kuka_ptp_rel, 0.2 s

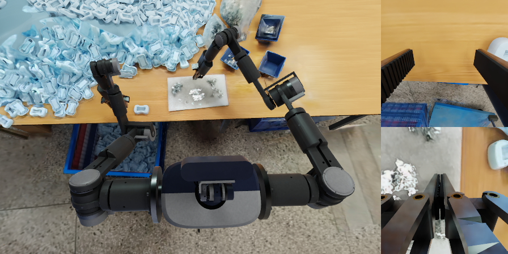R joints -17 100 53 -37 46 93 -62, 609 13 64, 6 29 -96, 99 7 8, 1. L joints -130 -104 88 -102 23 144 9, 456 430 42, -6 3 -100, 2 -100 -3, 75. Camera 2 58 1090, 30 -1 -95, -3 -100 0

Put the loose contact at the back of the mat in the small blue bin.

R: PTP_REL {A1 0.13, A2 -3.25, A3 -0.97, A4 -4.47, A5 -0.02, A6 1.31, A7 0.21}
R: GRIP(0.0)
